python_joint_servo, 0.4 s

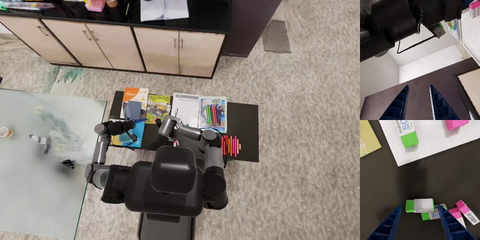R joints -68 -15 70 -77 -58 85 5, 312 48 34, 0 0 -100, -31 -95 0, 53. L joints -4 41 4 -79 136 77 -56, 368 208 219, 37 -93 1, 36 13 -92, 29. Camera 63 -47 1266, 30 2 -95, 10 -100 1
right.servo_j([-1.184, -0.259, 1.227, -1.351, -1.020, 1.481, 0.081])
right.gripper.move(0.053)
left.servo_j([-0.069, 0.713, 0.064, -1.380, 2.367, 1.343, -0.975])
left.gripper.move(0.029)

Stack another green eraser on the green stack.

right.servo_j([-1.169, -0.245, 1.242, -1.318, -1.007, 1.455, 0.067])
right.gripper.move(0.054)
left.gripper.move(0.030)
